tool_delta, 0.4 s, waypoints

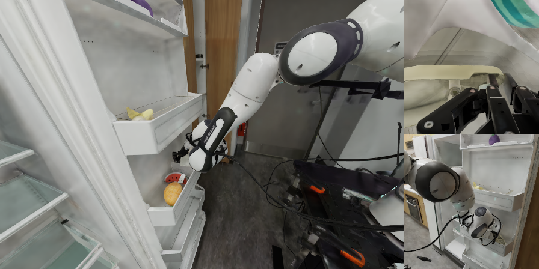R -152 470 582, -54 79 29, -83 -43 -36, 15. Camera 521, -1 45 89, 100 3 0

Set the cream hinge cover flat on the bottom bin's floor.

R501500501500501499485
